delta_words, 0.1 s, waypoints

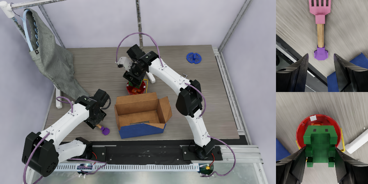R -25 810 554, -40 89 23, 37 -7 93, 52. L -235 876 328, -27 94 20, 59 1 81, 47. Camera 950, -1 86 51, 100 2 0

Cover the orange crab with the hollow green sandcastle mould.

R down 23 near 3 tipright 1 close 41 L left 2 down 20 away 4 tipaway 0 close 1
